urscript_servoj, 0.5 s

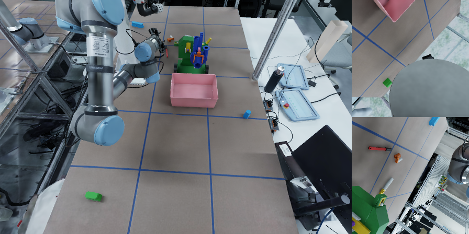R joints 27 -92 128 -11 104 -107, 278 -136 402, 17 94 -31, -46 35 81, 48. L joints -18 -110 -138 -138 -104 221, 205 15 480, 2 -93 -36, 68 -26 69, 36. Camera 420 -1132 1012, -3 57 -82, 100 5 0
servoj([0.4708, -1.5972, 2.2412, -0.1882, 1.8190, -1.8684]) # right
rq_move(116) # right
servoj([-0.3185, -1.9200, -2.4071, -2.4051, -1.8115, 3.8586]) # left
rq_move(149) # left

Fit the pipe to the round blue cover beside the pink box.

rq_move(117) # right
servoj([-0.3816, -2.0222, -2.1782, -2.6290, -1.6747, 3.7019]) # left
rq_move(254) # left
